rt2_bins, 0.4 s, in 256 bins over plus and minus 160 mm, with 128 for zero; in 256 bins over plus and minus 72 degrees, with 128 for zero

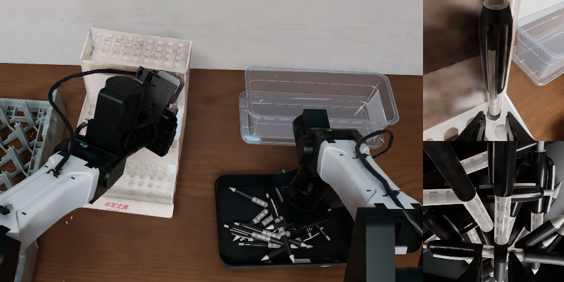R 356 -234 63, -2 10 -100, -95 -33 -2, 18. L 507 -17 181, 72 -50 -48, -57 -82 1, 15. Camera 2 -7 879, 53 -10 -84, -4 -100 9

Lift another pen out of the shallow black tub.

0 128 128 127 128 129 128 206 63 156 145 108 138 141 180
